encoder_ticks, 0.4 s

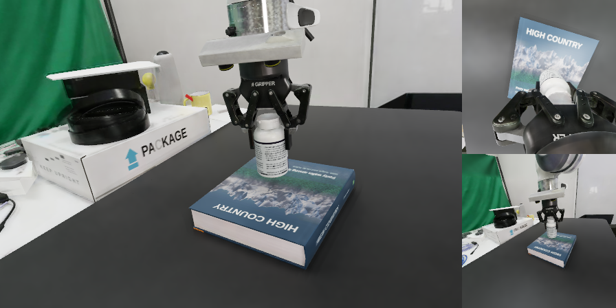R joints 21 21 -21 -126 13 145 68, 550 -8 128, -2 -1 -100, 98 21 -2, 56. Camera 325 425 326, 53 -75 -40, -84 -54 -12
2291,2292,1805,611,2195,3695,2826,56

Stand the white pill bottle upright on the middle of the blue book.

2279,2320,1829,600,2222,3743,2818,16
